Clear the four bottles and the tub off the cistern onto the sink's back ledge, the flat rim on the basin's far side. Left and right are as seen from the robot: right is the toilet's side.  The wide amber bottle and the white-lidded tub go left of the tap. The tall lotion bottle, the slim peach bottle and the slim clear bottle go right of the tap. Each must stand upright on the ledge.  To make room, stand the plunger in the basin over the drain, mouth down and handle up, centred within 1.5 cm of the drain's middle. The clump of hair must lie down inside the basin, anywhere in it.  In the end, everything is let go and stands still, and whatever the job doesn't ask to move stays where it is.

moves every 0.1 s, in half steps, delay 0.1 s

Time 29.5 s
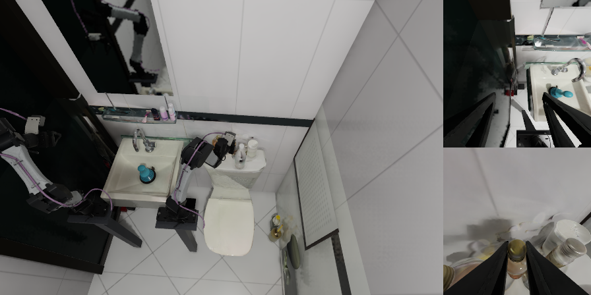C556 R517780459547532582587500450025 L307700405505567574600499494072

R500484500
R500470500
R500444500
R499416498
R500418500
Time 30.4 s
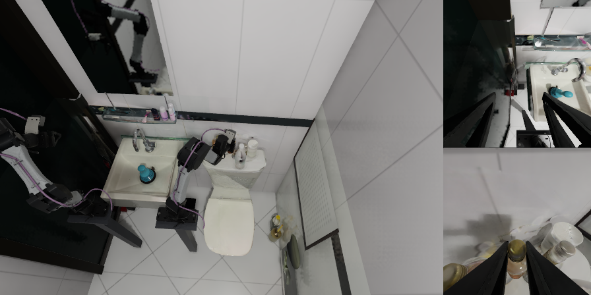C556 R517776458546537581587500450025 L307700405505567574600499494072

R504450507511500493490
R504450507511500493490
R504456507511500493490
R504470505507500496490
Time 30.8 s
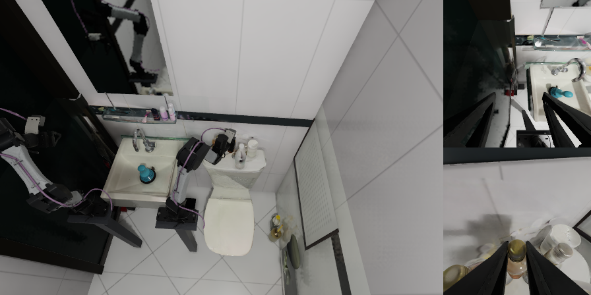C556 R517773458546535581587500450025 L307700405505567574600499494072

R503486503
R502496501
R502496501
R502496501
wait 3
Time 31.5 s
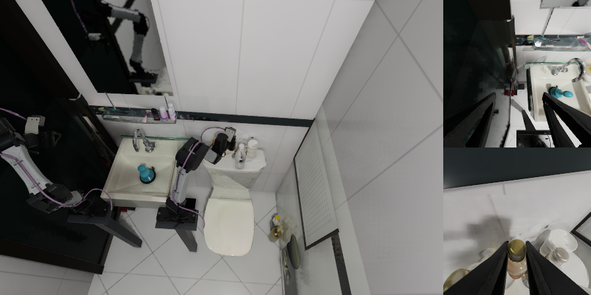C556 R517770459547533582587500450025 L307700405505567574600499494072

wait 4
R495494483500498500490
R490486463500494500490
R474474437500490500490
R458468416500484500490
